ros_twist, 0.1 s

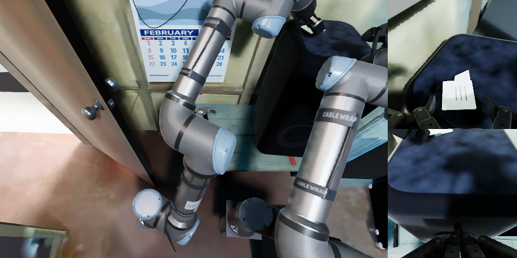R 393 -417 561, 51 2 -86, 5 -100 0, 0. L 595 -335 597, 33 -59 -74, -87 -49 0, 77. Camera -128 31 1078, 48 3 -88, 8 -100 2

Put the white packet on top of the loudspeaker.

right_twist: {linear: {x: 0.000, y: 0.000, z: 0.000}, angular: {x: 0.00, y: 0.00, z: 0.00}}
right_gripper: {position: 0.000}
left_twist: {linear: {x: -0.092, y: 0.168, z: 0.129}, angular: {x: -0.14, y: -0.08, z: 0.00}}
left_gripper: {position: 0.077}
